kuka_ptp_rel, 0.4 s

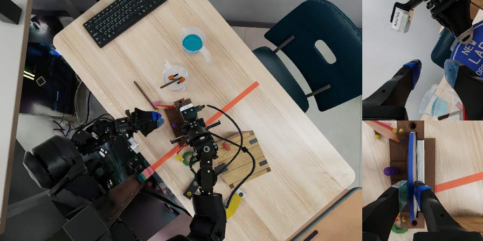R joints 47 17 -66 76 47 22 -58, 308 46 146, 12 46 -88, 96 -27 -1, 5. L joints 29 -12 -1 86 48 26 -47, 240 111 195, 88 -46 15, -8 -45 -89, 29. Camera 251 21 1074, 4 5 -100, 78 -62 0

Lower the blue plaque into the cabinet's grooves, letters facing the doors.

R: PTP_REL {A1 -0.75, A2 -0.58, A3 -0.71, A4 -2.15, A5 -1.55, A6 0.61, A7 2.30}
R: GRIP(0.0)
L: GRIP(29.5)
